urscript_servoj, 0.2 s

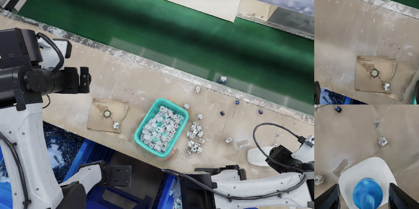R joints -84 47 51 -74 -22 -43, 80 -380 174, 41 -28 -87, -60 -80 -3, 51. L joints 13 77 99 -83 6 12, 280 272 309, 48 0 -88, -1 -100 0, 98. Camera 48 20 814, 30 1 -96, 2 -100 0
servoj([-1.4587, 0.8134, 0.8885, -1.2943, -0.3862, -0.7423]) # right
rq_move(123) # right
servoj([0.2260, 1.3522, 1.7275, -1.4532, 0.1134, 0.2069]) # left
rq_move(0) # left

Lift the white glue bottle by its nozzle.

servoj([-1.4487, 0.8032, 0.8877, -1.2797, -0.3619, -0.7395]) # right
rq_move(125) # right
